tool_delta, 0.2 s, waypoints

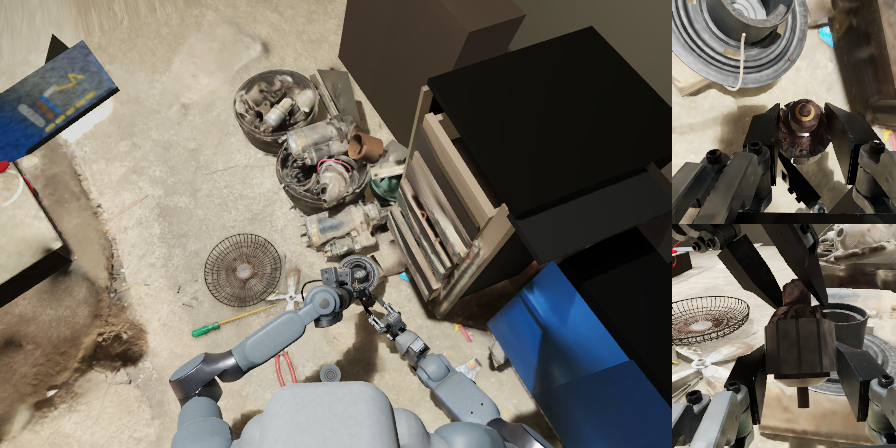R 77 1350 388, -63 13 77, 77 -3 63, 42. L 64 1320 403, 41 84 35, 89 -45 3, 29. Camera 1521, -2 90 44, 100 2 0

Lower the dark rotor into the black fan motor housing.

R502499501500501500490 L499500501500500500471
